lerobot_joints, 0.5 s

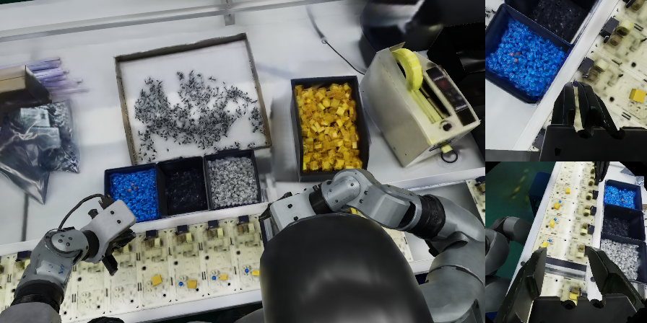R joints -53 -45 34 -40 27 54 59, 170 16 180, -18 72 -67, 97 25 0, 49. L joints -35 103 -63 6 -55 -5 -45, 215 287 99, 25 -42 -87, -85 -52 1, 6. Camera 64 81 798, 37 -5 -93, -13 -99 0
{"right_j1.pos": -52.7, "right_j2.pos": -45.1, "right_j3.pos": 34.5, "right_j4.pos": -40.1, "right_j5.pos": 26.9, "right_j6.pos": 53.7, "right_j7.pos": 59.5, "right_grip.pos": 60, "left_j1.pos": -35.0, "left_j2.pos": 102.9, "left_j3.pos": -62.5, "left_j4.pos": 5.7, "left_j5.pos": -54.6, "left_j6.pos": -5.2, "left_j7.pos": -45.5, "left_grip.pos": 8}

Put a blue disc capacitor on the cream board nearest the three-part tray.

{"right_j1.pos": -52.7, "right_j2.pos": -45.1, "right_j3.pos": 34.5, "right_j4.pos": -40.1, "right_j5.pos": 26.9, "right_j6.pos": 53.7, "right_j7.pos": 59.5, "right_grip.pos": 61, "left_j1.pos": -11.5, "left_j2.pos": 113.6, "left_j3.pos": -85.8, "left_j4.pos": -2.3, "left_j5.pos": -67.8, "left_j6.pos": -47.8, "left_j7.pos": -34.2, "left_grip.pos": 1}
